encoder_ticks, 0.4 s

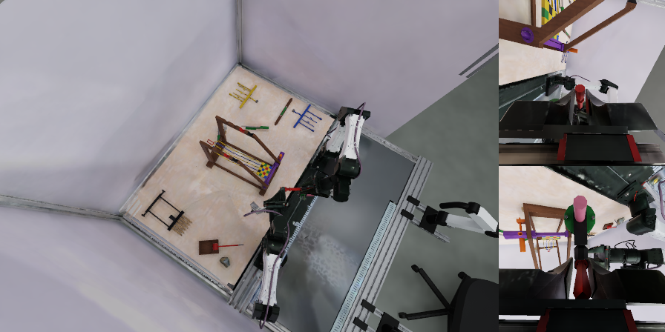R joints 110 75 67 -64 34 -104, 25 -10 224, 42 44 -79, -51 84 19, 30. L joints -68 25 17 -4 -12 -100, 105 51 216, 55 -81 -20, 21 -9 97, 20. Camera 128 300 1298, 15 -24 -96, -84 -54 1
3296,2904,2806,1319,2437,863,30,1274,2328,2237,2008,1917,915,20

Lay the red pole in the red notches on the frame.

3294,2908,2807,1311,2432,861,29,1284,2320,2230,2016,1916,911,0
